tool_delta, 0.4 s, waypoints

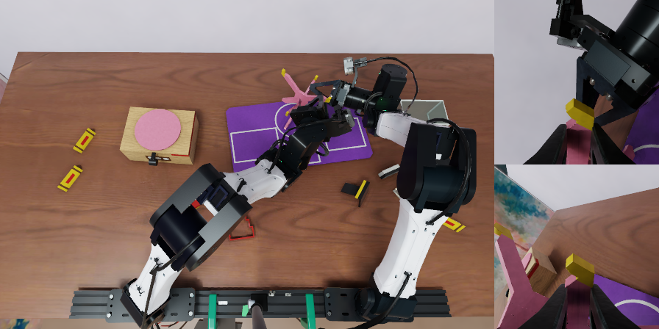R 191 668 474, -89 15 43, 38 76 53, 15. L 187 621 397, 42 16 90, 51 78 -37, 15. Camera 793, 1 94 35, 100 -1 0

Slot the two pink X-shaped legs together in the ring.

R490512500500499503485 L494504501499499500485
